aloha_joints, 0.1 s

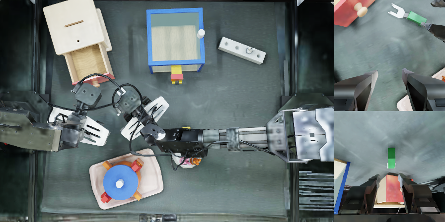R joints 5 30 -3 -47 45 83, 56 96 70, 48 44 -76, -67 74 1, 33. L joints -7 -16 37 11 66 -79, -2 208 133, 16 -7 -98, -39 -92 0, 36. Camera 0 -2 870, 5 0 -100, 1 -100 0
[-0.129, -0.286, 0.654, 0.187, 1.160, -1.383, 0.58, 0.083, 0.523, -0.051, -0.815, 0.782, 1.445, 0.55]

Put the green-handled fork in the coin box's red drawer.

[-0.047, -0.284, 0.697, 0.159, 1.035, -0.946, 0.58, 0.102, 0.365, 0.039, -0.764, 0.841, 1.382, 0.56]
